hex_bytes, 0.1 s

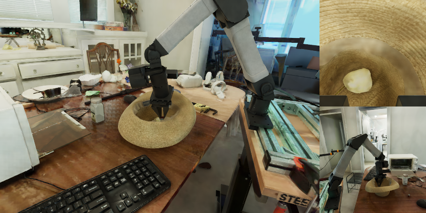R 28 319 607, 20 89 41, 96 -9 -27, 13. Camera 389, 2 41 91, 100 -5 0

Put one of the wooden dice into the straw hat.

7EB7EC82B7F07F780DFFF
